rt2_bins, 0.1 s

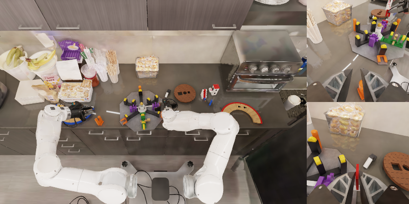R 575 -36 113, 84 10 -53, 19 -98 11, 4. L 470 423 175, 50 -61 -62, -78 -62 -2, 14. Camera -111 26 1234, 51 1 -86, 1 -100 -1

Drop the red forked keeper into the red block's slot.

0 127 130 127 132 127 126 255 128 128 128 128 128 128 207
